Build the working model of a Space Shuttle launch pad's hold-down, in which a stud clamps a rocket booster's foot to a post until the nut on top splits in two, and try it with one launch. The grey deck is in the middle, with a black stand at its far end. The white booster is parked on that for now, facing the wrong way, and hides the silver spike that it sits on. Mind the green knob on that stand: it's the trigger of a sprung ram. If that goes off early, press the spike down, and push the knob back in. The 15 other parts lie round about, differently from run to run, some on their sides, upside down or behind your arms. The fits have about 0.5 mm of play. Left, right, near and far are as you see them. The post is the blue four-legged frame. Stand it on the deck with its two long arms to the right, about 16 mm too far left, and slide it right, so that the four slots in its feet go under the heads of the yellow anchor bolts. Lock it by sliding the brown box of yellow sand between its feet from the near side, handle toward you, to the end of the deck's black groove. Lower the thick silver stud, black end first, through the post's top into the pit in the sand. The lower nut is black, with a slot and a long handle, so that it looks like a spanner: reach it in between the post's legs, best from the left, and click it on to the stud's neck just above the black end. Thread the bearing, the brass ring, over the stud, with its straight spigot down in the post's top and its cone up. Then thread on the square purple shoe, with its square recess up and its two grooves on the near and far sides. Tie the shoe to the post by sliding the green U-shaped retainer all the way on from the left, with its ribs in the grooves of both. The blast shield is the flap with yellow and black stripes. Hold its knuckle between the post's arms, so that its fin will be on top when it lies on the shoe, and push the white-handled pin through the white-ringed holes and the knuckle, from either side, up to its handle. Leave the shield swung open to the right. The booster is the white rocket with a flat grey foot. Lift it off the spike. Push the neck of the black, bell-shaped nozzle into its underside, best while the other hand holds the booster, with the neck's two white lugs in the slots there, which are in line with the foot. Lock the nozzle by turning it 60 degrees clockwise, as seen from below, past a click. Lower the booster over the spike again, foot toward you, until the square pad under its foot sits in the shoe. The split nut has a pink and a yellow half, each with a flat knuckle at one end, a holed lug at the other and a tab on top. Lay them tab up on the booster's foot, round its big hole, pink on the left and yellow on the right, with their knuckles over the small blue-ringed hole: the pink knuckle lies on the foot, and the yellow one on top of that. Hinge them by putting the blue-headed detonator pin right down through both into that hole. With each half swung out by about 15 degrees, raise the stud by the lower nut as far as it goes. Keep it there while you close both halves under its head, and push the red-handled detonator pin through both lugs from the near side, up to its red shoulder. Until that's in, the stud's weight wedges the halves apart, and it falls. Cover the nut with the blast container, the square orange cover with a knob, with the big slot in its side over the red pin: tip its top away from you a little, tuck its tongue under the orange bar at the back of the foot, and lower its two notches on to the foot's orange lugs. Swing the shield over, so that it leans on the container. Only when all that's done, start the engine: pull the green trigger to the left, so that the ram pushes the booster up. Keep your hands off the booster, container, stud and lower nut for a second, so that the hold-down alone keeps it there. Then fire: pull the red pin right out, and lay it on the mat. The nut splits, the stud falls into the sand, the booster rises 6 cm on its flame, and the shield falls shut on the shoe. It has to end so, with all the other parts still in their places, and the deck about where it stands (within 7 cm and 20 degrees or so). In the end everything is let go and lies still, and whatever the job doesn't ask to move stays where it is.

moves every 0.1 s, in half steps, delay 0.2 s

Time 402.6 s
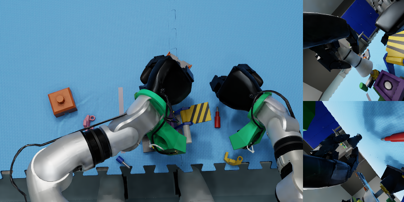C573 R549740337518577562404500527035e567695268 L505714329471578556410498456037e457679275

L508486505502542498490
L508486503502544498490
L508486505504544498490
L506486504504544498490
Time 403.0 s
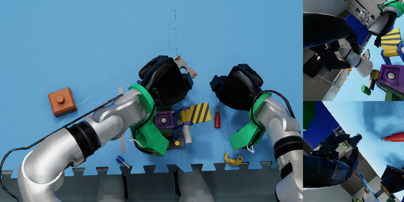C573 R549740337518577562404500527035e567695268 L505714329486578561402497481037e455676274

L506488504504544498490
L506490502502544500490
L506492502502544500490
L506490502502544498490
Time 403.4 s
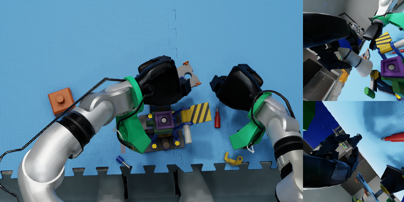C573 R549740337518577562404500527035e567695268 L506713328503578563400497507037e456674275

L508488501502544498490
L504490500502544498490
L502488504502528498490
L498488506502512498490
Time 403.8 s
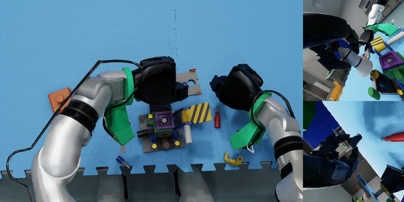C573 R549740337518577562404500527035e567695268 L506713328518578560406497533037e462672277

L502490502
L504490502
L506490502
L506490502
